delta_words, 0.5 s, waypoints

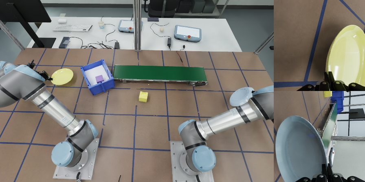R 808 853 503, -81 30 50, -26 -95 16, 5. L -729 962 704, 61 76 20, 73 -65 24, 5. Camera 1028, -1 85 52, 100 1 0

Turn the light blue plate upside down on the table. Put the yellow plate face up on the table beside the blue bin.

R left 1 down 7 away 3 tipaway 1 tipleft 3 close 5 L right 2 down 11 near 1 tipaway 0 close 5
